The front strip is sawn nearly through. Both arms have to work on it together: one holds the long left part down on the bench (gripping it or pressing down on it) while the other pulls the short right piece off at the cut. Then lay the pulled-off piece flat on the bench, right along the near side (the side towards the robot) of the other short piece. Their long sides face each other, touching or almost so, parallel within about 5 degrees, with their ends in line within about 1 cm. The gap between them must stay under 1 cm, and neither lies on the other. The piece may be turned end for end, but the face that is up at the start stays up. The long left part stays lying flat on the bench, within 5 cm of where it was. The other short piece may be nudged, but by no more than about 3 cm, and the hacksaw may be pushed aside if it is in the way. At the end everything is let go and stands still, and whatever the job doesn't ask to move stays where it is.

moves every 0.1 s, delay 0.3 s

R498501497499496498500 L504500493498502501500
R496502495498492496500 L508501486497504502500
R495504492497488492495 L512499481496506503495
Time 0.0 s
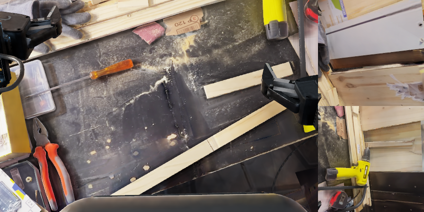C578 R557659304486557581599501516107e575655193 L445661330511559580599502486107e422656221

R494505491496485491495 L515501475495507504495e480493502
R493506491495483490493e548484512 L512500475495507505493
R495507492496484490500e549480514 L510503475494507505495
R500508494496485489494 L512504475494507505494
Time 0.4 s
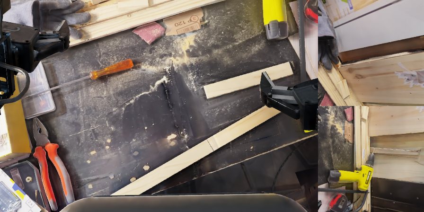C578 R555661301480562576596495528105e583653195 L450662323515564576598503478105e421656222

R497509492496484490500 L513504474494508505500e478488505
R496510493496484490495 L514504474494508504495e477487506
R496511493495484490500 L513505475494508505500
R496511494495483491495e541465525 L515506474494508505494
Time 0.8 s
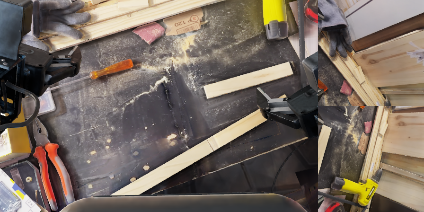C578 R552664297471570566583485553096e602645202 L457662311519572567594507466097e411651223

R497510495496484491500e540460527 L515505474494508505500e473478510
R502512497496485489494 L515506473494508505494e471475512
R500512497496484489500 L514506472494509506500
R499512497497483490494 L516506472494509505494
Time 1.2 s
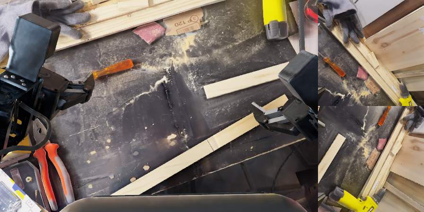C578 R549668294467577555569480570092e615635209 L462664301521578559590509457092e404646226

R499511497497484490500 L516506474494508504500e488483516
R501512497496484490494 L515507473494508504494e488482518
R500511499496484490500e506477530 L513507473495509505500
R501511500496484490494 L515508473495509505495
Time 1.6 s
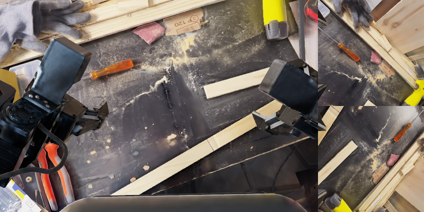C578 R549674291467585541545476586084e624621222 L470667289523585548583509445085e396639232

R500510501497484491500 L516509474494508504500e502492519
R500511501497484491495 L517510474494508504494e502491521
R499512499496484491500 L513511474494509505500
R499512500496485491495 L514512474494509504494
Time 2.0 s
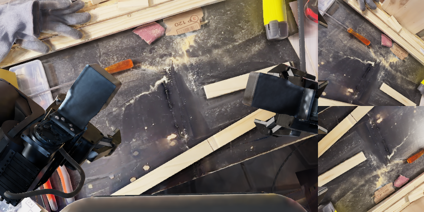C578 R548680290471591528520477595078e626614232 L476670278522590538576509435079e395635238

R498512500496485491500 L515514475494508504500e508492523
R498512501496484491494 L514516476494508505495e509492523
R499512501496484491500 L512517478495508505500
R500512501496484491494 L512520479494508504494
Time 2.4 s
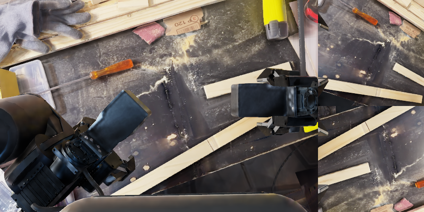C578 R548685289477596518498482598073e624612239 L481674269521593529568507427073e397634244

R500512501496485492500 L510521481494508504495e514500515
R500507502498491495500 L506514489496505503500e507493516
R500506502499493495500 L503512496498504503500
R499506501498491495500 L503514496498504502500
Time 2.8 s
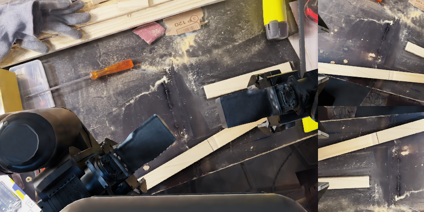C578 R548690288488599506471491595066e621611247 L487683259518597516558503419066e402633251

R499506500498492496500 L503515494497504502500
R500505501499494497500 L502512495497503502500e505490515
R500503500499496498500 L502508496498502501500e503485517
R500503501499497498495 L499506502500502502495
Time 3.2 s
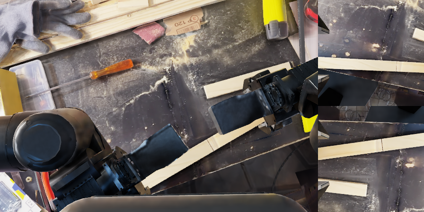C578 R548693289494600503461495592066e619611251 L488688257516598513553502415066e405632255

R500503501499496498495 L499506501499502502495
R500503500499496498500 L500507500
R500502501499497498500 L501507499499501501500e503492509
R499502501499497498500 L501507499499502501500e503490511
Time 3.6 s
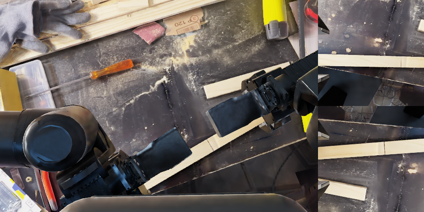C578 R548694289497600501455498589062e618611253 L489691256514599509551501414062e406629259

R499502501499497498500 L499505502
L499503501
hold
hold
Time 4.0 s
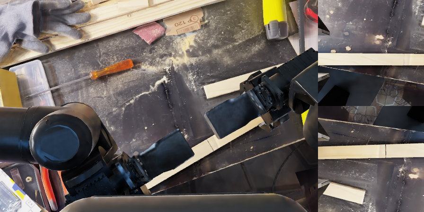C578 R548695289500600500452500588061e617611254 L489694256513599508549500413061e407628261

hold
R501512493500499500485 L503514494499500500484
R502521486500499500485 L505524490499500500484
R502520484499500500490 L504521488499500501488
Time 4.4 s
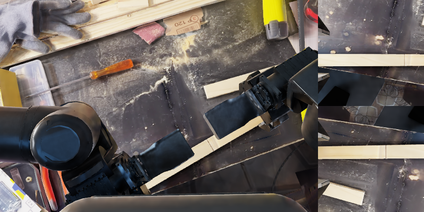C578 R548695289500600500451500587061e616611254 L489694256513599508549500413061e408628261

R501518490 L502518493
R501518496 L501517497
R501517496 L500516497
R500514497 L500513497
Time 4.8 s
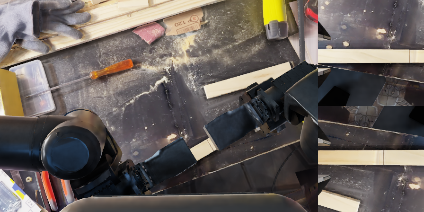C578 R549702285500600501451499587047e616613253 L491702253513599508549501413045e409632259

R500511497 L500510497
R500509498 L500508498
R500507498 L501507498
R500507498 L501506498
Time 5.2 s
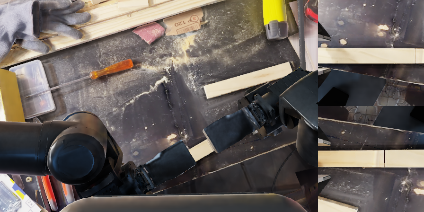C578 R549708285500600500451500587047e615615253 L491707253513599508549501413045e410633258

R500507498 L500506498
R500507498 L500507499
R500506498 L500506499
R499504498499500500460 L500503498499500500460
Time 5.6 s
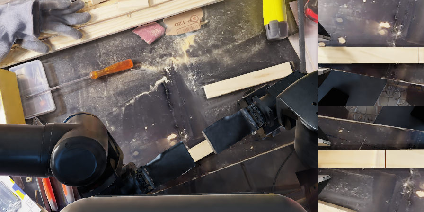C578 R549710285500600501451500587047e614616253 L491710253513599508549501413045e410634257

R499502498499500500460 L501501498499500500460
R500501498500500500466 L501500499500500500468
R500501498500500500473 L500500499500500500473
R500501498500500500473 L501500499500500500473
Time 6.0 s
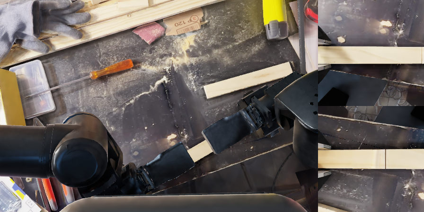C578 R549711285500600500451500587028e614617253 L491711253513599508549500413028e411635257

R500501498500500500473 L501500499500500500473
hold
hold
hold
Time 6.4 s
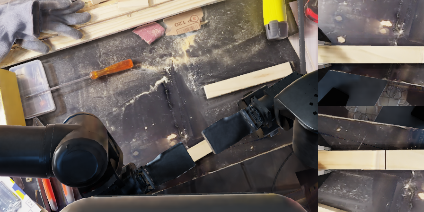C578 R549711285500600501451500587028e614617253 L491711253512599508549501413029e411635257

hold
R502500500
R504500501
R506500502
R508500503
R509500505
R510500506
R510500507
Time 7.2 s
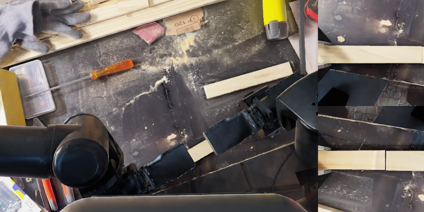C578 R549711285499600500450499586028e615617252 L491711252513599508549500413029e411635257

R509500506
R500500500500500500490
R500500500
hold
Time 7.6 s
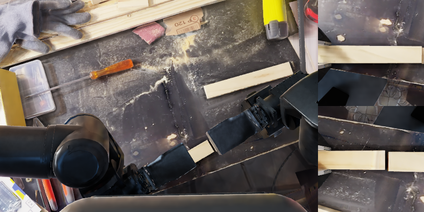C578 R551711285499600500449500586029e615616252 L491711252513599507549500413029e411635257

hold
hold
R500490502500501500490
R500479503500503500490
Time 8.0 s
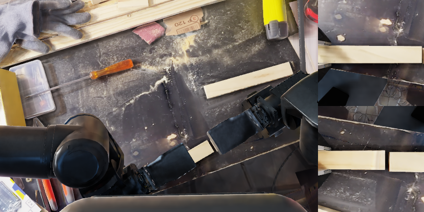C578 R551712285499600500450500586029e616616252 L491711252513599507549500413029e411635257

R500471514501507500490 L499500501500500500518
R501469525502511500490 L499500501500500500518
R502477523502508500490 L500500501500500500515
R500489520502505500490 L498485500500500500512
R501496519501505499490 L496471498500500500509
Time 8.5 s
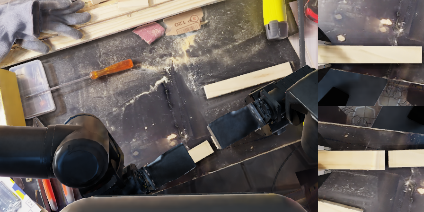C578 R551703287500600498458502591029e616614252 L491711252513599507549500413041e410634257

R501497521501505499490 L497467500501500499506
R501497516501504500490 L498479501
R500497509 L495484499500500499508
R500497505 L493485496500500500508
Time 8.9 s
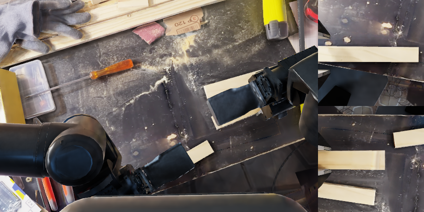C578 R552701293500600499464501593029e615613254 L489703251512599507549500413052e409633258

R500498504 L493486497500500500506
R500498504 L494488497
R500498504 L495490499e494488506
R500498502 L497492499e496487508
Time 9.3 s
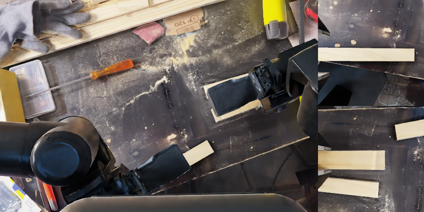C578 R552701295500600499466501594029e614614255 L487697250513599507549500413060e406629259

R500499502 L496494499
L496495498
L496495498
L497494498
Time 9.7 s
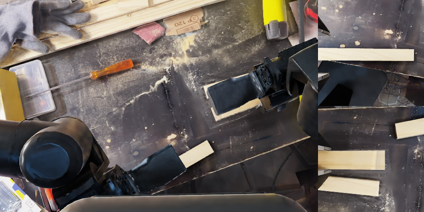C578 R552701295500600499466501594029e614614255 L486694250513599507550500413060e404626260

L498495499e498490506
L499498500e499491506
L498499501
hold
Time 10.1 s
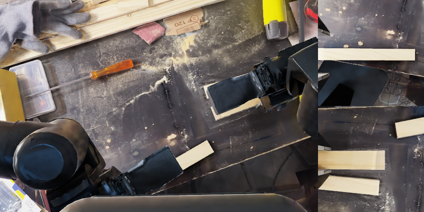C578 R552700295500600499466501594029e614614255 L485691249513599507550499413060e403625260

hold
hold
R501509500500499500490
R502518501
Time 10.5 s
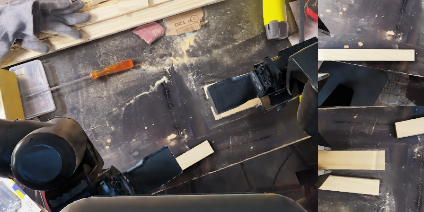C578 R552701296500600499466501594029e614614255 L484691249513599507549500413060e403623261

R503524499500498500490
R502525498
R502521497
R500516496
R500509496499500500514
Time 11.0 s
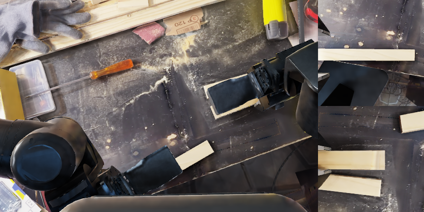C578 R552707297500600501464499593029e613616255 L484691249513599507549500413060e403623261

R500504496499500500510
R500502497499500500507
R500502497
R500502497
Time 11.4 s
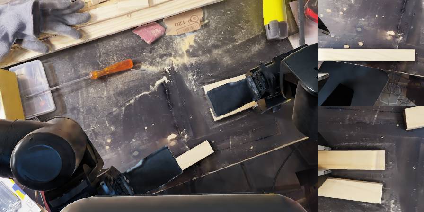C578 R552711297500600501464499593037e612618255 L484691249513599507549500413060e403623261

R500502497
R499499497506500502500
R499498497513501504500
R501497494515502505506
R501498494515503505506
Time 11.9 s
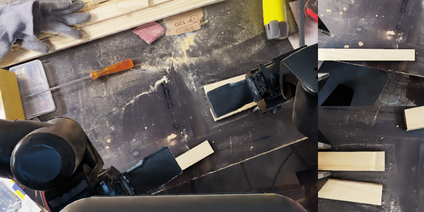C578 R552711297498600505464495593037e613618253 L484691249513599507549500413060e403623261

R500499499508503503500
R499501503501503501500
R499499508
R498499507500502500500
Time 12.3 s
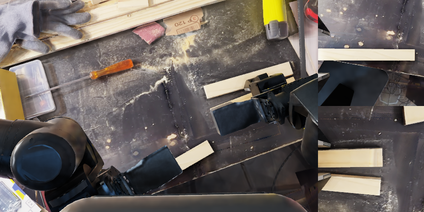C578 R551711296492597523468476592042e617618248 L484691249513599507549500413060e403623261

R499500507500503500500
R498499509
R499499508
R499500507
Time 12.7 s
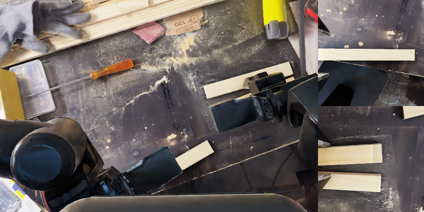C578 R551710299493597523471476593042e616619248 L484691249513599507549500413060e403623261

R498499508
R498498507
R499498505
R500499503
